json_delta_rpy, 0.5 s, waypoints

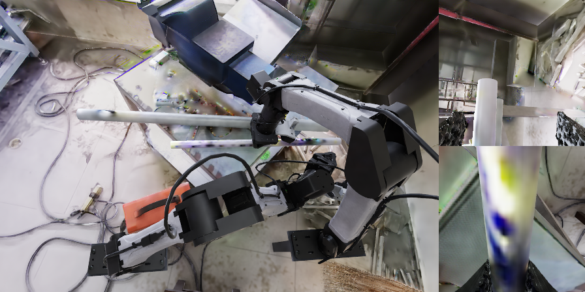R 308 -108 50, -9 10 -99, -100 3 9, 25. L 227 -321 50, 59 -76 -28, -41 2 -91, 68. Camera -1 54 699, 42 -6 -90, -6 -100 3

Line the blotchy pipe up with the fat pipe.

{"right": {"position": {"x": 1.9, "y": -212.7, "z": 13.4}, "rotation": {"roll": -1.5, "pitch": -5.4, "yaw": -5.1}, "grip": 0.00}, "left": {"position": {"x": 0.0, "y": 0.1, "z": 0.0}, "rotation": {"roll": 0.1, "pitch": 0.1, "yaw": 0.1}}}
